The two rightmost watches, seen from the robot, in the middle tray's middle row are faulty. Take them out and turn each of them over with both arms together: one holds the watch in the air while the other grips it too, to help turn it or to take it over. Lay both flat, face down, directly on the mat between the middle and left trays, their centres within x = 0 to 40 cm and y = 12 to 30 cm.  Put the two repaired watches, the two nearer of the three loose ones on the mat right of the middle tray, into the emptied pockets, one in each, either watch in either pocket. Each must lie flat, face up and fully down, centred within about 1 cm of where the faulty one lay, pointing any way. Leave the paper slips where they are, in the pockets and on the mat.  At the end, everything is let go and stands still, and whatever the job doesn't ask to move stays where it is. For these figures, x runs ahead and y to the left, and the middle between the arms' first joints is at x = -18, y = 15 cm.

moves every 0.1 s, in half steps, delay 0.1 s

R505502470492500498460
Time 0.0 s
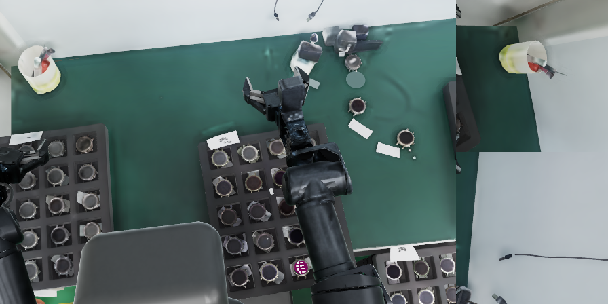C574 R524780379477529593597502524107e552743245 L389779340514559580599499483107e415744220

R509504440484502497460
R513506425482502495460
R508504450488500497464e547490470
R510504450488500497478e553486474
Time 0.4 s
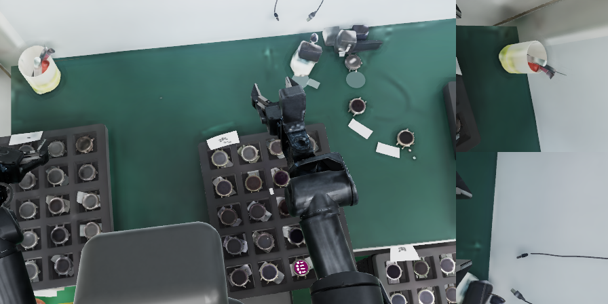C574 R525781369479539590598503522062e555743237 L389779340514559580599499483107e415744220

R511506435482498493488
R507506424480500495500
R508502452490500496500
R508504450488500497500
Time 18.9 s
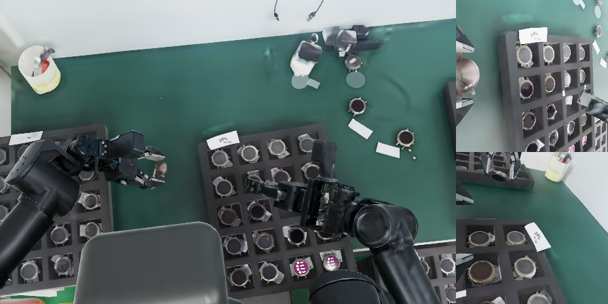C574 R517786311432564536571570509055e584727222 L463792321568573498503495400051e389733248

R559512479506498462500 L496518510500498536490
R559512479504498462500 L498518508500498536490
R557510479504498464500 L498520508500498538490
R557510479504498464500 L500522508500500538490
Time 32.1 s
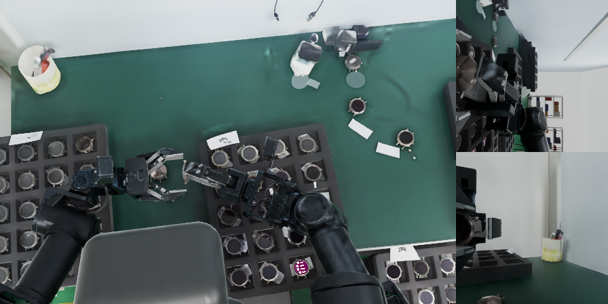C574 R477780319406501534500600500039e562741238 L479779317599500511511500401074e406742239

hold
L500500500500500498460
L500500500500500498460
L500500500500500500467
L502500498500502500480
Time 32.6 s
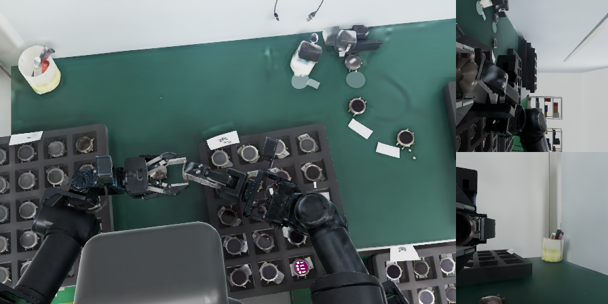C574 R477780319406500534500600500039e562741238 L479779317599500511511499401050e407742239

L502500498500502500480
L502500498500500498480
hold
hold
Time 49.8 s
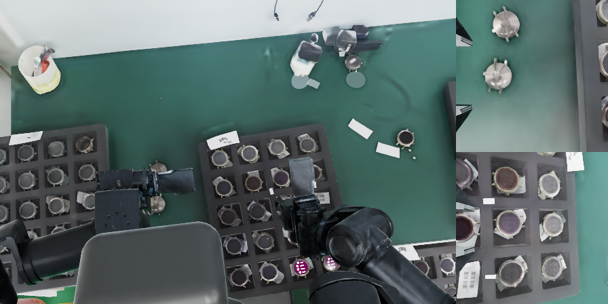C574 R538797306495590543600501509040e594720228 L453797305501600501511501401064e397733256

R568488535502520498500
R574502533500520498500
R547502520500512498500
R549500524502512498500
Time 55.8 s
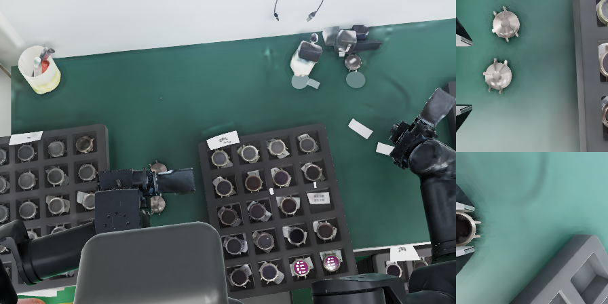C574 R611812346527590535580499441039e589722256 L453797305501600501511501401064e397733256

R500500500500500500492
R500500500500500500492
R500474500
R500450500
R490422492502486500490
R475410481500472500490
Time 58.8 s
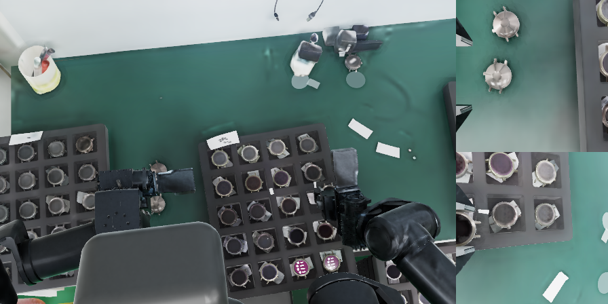C574 R558798310496590543599499510039e601710226 L453797305501600501511501401064e397733256

R488508493500496500490
R488508491500494500490
R488506493
R488506493500496500490
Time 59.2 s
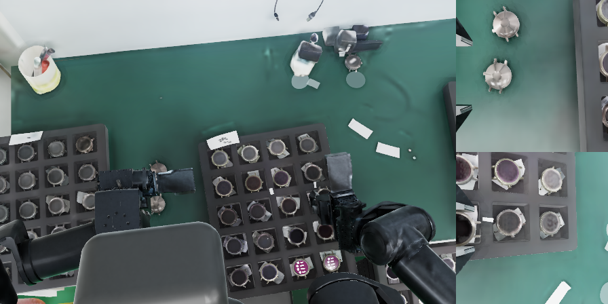C574 R556800308495590544599499513039e600711226 L453797305501600501511501401064e397733256

R492504494
R494500500
hold
hold
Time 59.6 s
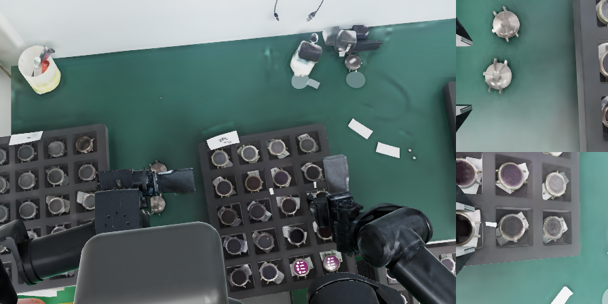C574 R555801307494590543599499515039e600711226 L453797305501600501511501401064e397733256

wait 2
R498512500
R498522500
R500518500
R500514502
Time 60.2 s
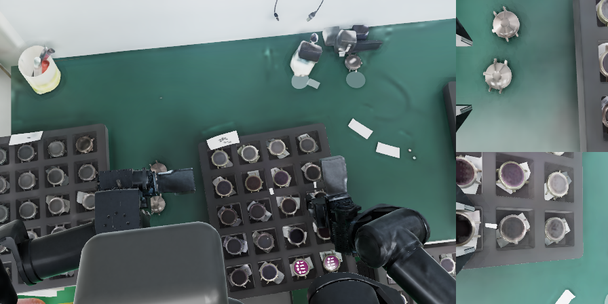C574 R554803307494590543599499515039e599713226 L453797305501600501511501401064e397733256

R500516502
R500518500
R500516500
R500510500
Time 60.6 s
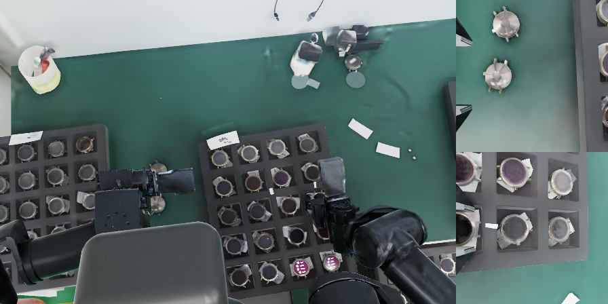C574 R554806308494590544599499515039e598714226 L453797305501600501511501401064e397733256

R500510502
R500512504
R500512502
R500506502
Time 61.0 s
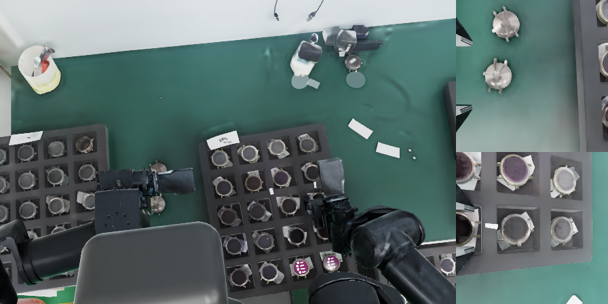C574 R554808308494590544599499515039e597715226 L453797305501600501511501401064e397733256

hold
hold
hold
hold
R500500500500500502514
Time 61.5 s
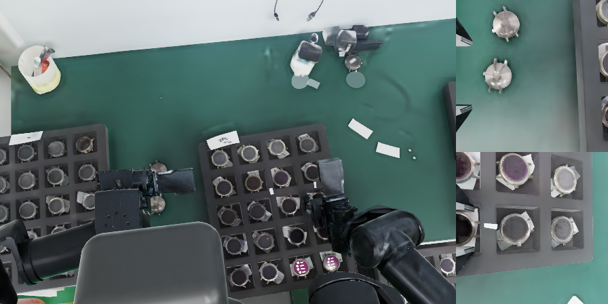C574 R554809308494590544599499515039e597716227 L453797305501600501511501401064e397733256

hold
hold
R500500498498500500496
hold
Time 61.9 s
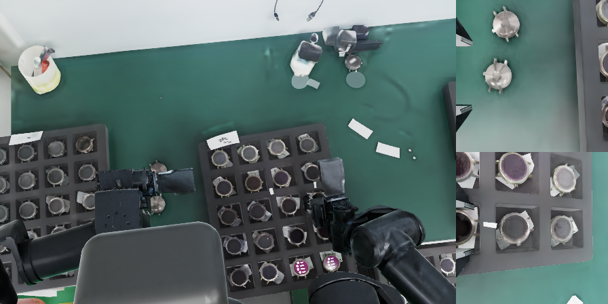C574 R554809308494590544599499515043e597716227 L453797305501600501511501401064e397733256

hold
hold
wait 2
R500470502
R500442502
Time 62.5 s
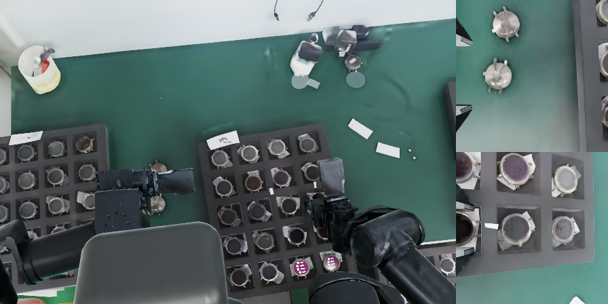C574 R554808308494590543599500515041e598715227 L453797305501600501511501401064e397733256

R500414496
R499400486
R501436472
R500478464
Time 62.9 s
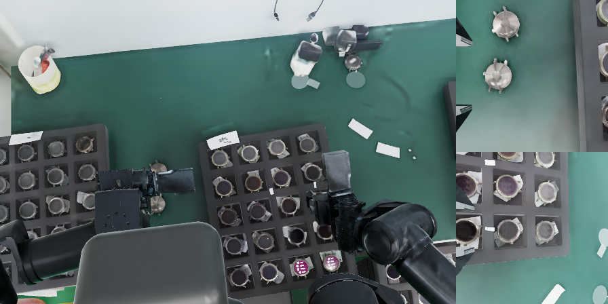C574 R553791307493590543599500515040e602708225 L453797305501600501511501401064e397733256

R498498458
R497496470
R497498476
R499498482
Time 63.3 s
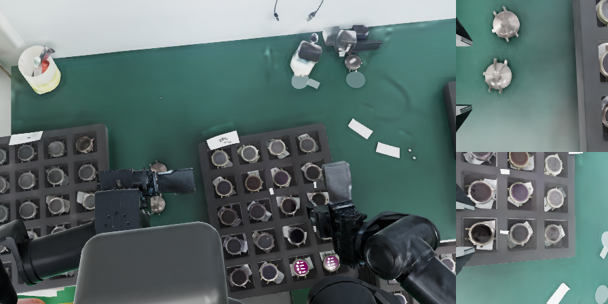C574 R553789300494590543599500515040e603704221 L453797305501600501511501401064e397733256

R499498484
R499498484
R499498484
R499498484
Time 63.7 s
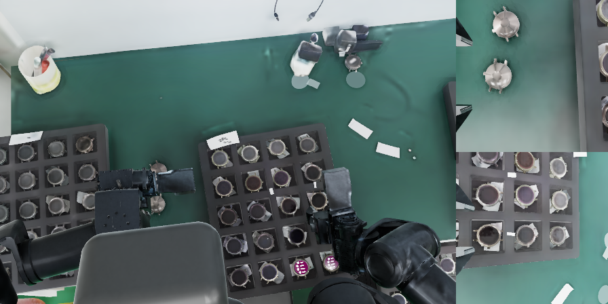C574 R552789297494590543599499515040e603702218 L453797305501600501511501401064e397733256

R498498492
hold
hold
hold
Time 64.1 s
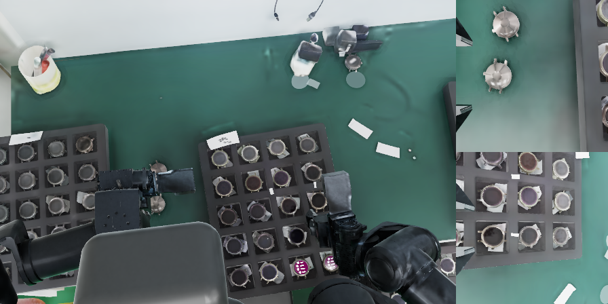C574 R552789296494590543599499515040e603702217 L453797305501600501511501401064e397733256

hold
hold
hold
hold
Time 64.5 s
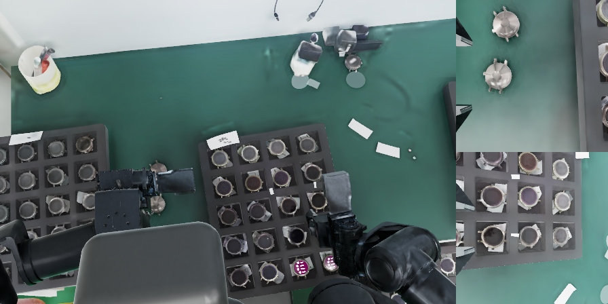C574 R552789296494590543599500515040e603702217 L453797305501600501511501401064e397733256

hold
hold
hold
hold
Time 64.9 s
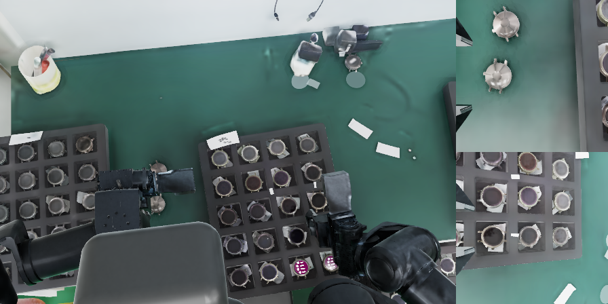C574 R552789296494590543599500515040e603702217 L453797305501600501511501401064e397733256

hold
hold
hold
hold
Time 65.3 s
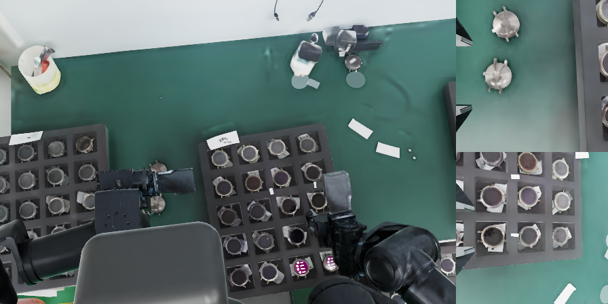C574 R552789296494590543599500515040e603702217 L453797305501600501511501401064e397733256

done
